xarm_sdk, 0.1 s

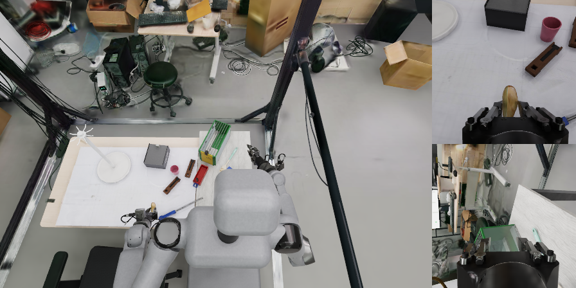R 507 -137 158, 82 36 -45, -41 -18 -89, 45. L 175 396 74, 58 6 -81, 11 -99 1, 26. Camera -105 30 1365, 47 1 -88, 1 -100 -1
right.set_servo_cartesian([507.3, -137.5, 157.7, -116.9, -0.1, -66.1])
right.set_gripper_position(431)
left.set_servo_cartesian([175.2, 395.6, 73.8, 179.5, -35.7, 6.8])
left.set_gripper_position(251)

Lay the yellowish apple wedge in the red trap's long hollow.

right.set_servo_cartesian([507.4, -137.2, 157.9, -116.9, -0.2, -66.0])
left.set_servo_cartesian([176.9, 394.6, 74.9, 179.5, -36.0, 6.5])
left.set_gripper_position(174)
